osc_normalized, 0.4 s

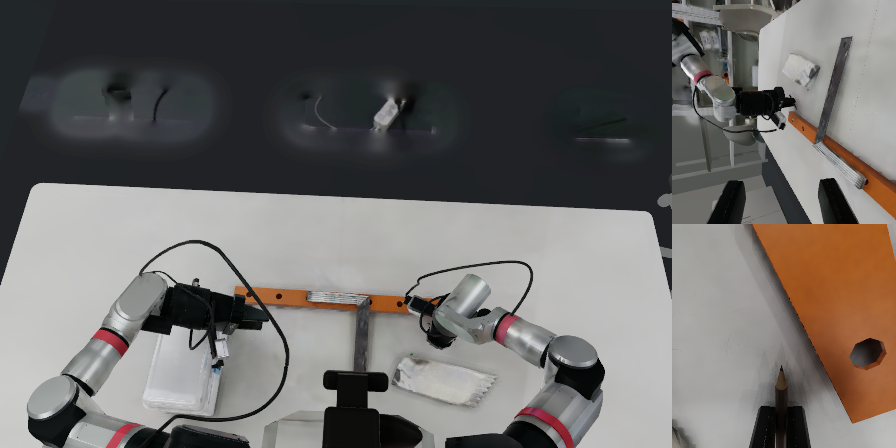R 343 -242 21, 0 0 -100, 86 -50 0, 6. L 301 194 241, -6 -93 -37, -8 37 -93, 49. Camera 27 6 1352, 42 3 -91, 4 -100 -1

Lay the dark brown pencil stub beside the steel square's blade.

[-0.040, 0.171, 0.204, 0.004, -0.005, 0.642, 1.00, 0.000, 0.000, 0.000, 0.000, 0.000, 0.000, -0.17]
